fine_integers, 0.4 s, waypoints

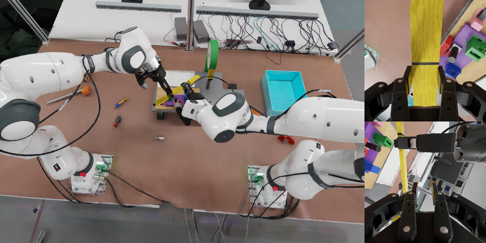R 329 -6 404, 82 42 -39, 21 42 88, 26. L 346 69 316, -20 -41 -89, 81 44 -39, 37. Camera -163 -22 1113, 41 2 -91, 7 -100 1
32934,-609,40420,8575,19839,10988,2573,34578,6875,31571,14818,26377,-7330,3719

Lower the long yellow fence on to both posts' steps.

32623,-761,39424,8550,19987,11092,2576,34589,6864,31641,14817,26377,-7333,0
